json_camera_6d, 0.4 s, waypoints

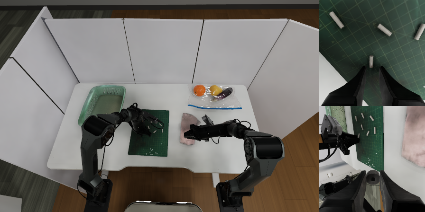R 146 151 939, -78 24 58, 61 51 61, 21. L -112 158 1058, 1 56 83, 82 47 -33, 20. Camera 993, -2 -54 -84
{"right": {"position": [0.146, 0.151, 0.939], "rotation": [0.148, -0.827, 0.542, 0.607, 0.509, 0.610], "gripper": 0.021}, "left": {"position": [-0.112, 0.158, 1.058], "rotation": [0.573, -0.681, 0.457, 0.819, 0.467, -0.332], "gripper": 0.020}}

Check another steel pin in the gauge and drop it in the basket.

{"right": {"position": [0.146, 0.152, 0.939], "rotation": [0.147, -0.827, 0.542, 0.608, 0.508, 0.610], "gripper": 0.000}, "left": {"position": [-0.112, 0.158, 1.066], "rotation": [0.579, -0.681, 0.449, 0.815, 0.472, -0.335], "gripper": 0.020}}
